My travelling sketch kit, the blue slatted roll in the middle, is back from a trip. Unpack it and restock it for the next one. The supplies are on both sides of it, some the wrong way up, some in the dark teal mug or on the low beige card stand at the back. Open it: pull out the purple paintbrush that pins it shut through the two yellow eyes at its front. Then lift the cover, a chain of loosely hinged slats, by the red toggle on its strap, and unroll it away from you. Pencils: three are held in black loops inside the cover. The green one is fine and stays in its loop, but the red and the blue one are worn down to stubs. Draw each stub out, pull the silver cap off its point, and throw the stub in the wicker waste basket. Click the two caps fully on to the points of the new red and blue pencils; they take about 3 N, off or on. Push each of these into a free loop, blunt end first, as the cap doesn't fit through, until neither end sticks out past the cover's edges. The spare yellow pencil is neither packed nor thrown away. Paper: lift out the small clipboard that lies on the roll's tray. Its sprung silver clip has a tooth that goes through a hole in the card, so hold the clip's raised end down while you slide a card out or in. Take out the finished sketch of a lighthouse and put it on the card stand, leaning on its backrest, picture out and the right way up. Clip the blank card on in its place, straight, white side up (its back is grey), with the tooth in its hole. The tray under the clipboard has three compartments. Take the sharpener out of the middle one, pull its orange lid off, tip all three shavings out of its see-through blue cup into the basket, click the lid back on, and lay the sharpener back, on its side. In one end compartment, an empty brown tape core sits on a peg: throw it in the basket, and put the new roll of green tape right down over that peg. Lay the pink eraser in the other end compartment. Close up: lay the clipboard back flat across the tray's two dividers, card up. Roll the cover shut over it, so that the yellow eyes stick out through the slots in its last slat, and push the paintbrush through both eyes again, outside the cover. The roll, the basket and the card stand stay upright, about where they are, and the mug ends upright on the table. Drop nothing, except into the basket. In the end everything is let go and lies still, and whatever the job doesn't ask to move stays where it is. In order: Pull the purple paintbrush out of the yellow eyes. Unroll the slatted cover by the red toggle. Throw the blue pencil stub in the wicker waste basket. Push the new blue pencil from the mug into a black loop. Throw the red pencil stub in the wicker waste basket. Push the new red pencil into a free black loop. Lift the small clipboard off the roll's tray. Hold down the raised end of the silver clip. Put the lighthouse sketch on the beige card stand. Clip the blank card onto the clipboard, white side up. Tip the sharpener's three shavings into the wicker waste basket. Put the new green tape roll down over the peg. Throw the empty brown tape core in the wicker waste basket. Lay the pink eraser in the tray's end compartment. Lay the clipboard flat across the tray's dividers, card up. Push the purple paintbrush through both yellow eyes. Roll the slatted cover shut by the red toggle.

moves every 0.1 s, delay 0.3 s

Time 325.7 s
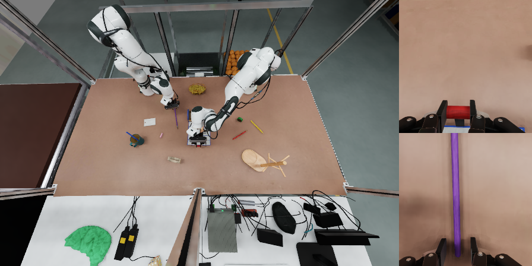C570 R431760411500600501402501482034e377598444 L491746306499587451400500502032e579642404

R490458491495498501500 L487520488497504500490
R489464492495498501500 L487518491497504500490
R490472495497498500500 L487516493497504499490
R491478498498498500500 L487516494497504499490
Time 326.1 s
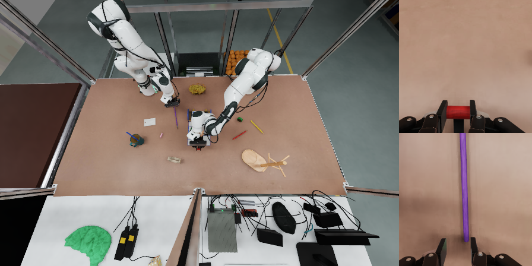C570 R433752412501600504402501483034e376595453 L491750302499587451400500502032e578648402

R492484499 L488515495497504499490
R492489498 L488517494497504499490
R492493498 L488519494497504499490
R493495498 L488519494497504499490
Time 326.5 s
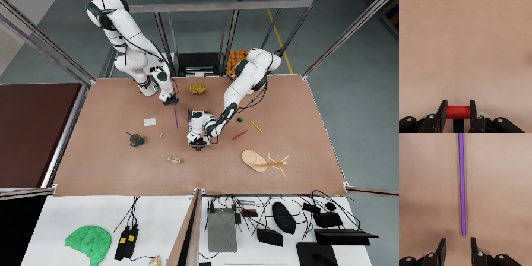C570 R432744411500600502402500482034e374594465 L491751300499587451400499502032e577650402

R493496498 L489521494497504499490
R493496499 L489522495497504499490
R493496499 L489520495497504499490
R493497499 L488517496497504499490
